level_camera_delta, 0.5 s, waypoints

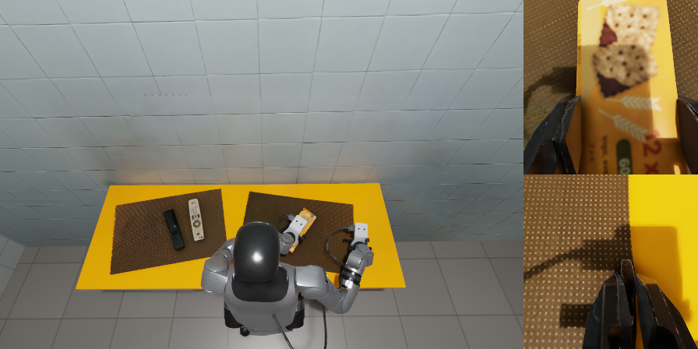R 360 1112 387, 11 73 67, 99 -3 -13, 9. L 129 1096 407, 41 72 56, 79 3 -61, 58. Camera 1123, -1 85 53, 100 2 0

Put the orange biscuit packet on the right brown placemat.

R516489504497497501494 L377449512503480493494
